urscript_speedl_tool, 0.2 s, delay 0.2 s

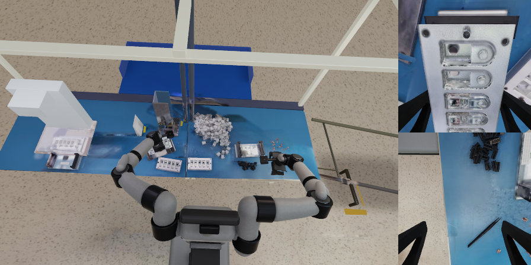R 451 1242 453, -14 99 1, 3 -1 100, 89. L -229 1276 605, 4 99 11, 39 9 -92, 76. Camera 1352, 2 88 48, 100 -2 0

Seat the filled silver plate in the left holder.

speedl(in_tool([0.000, 0.000, 0.000, 0.00, 0.00, 0.00]), a=5) # right
rq_move(0) # right
speedl(in_tool([0.000, 0.006, 0.007, 0.00, 0.00, 0.00]), a=5) # left
rq_move(79) # left
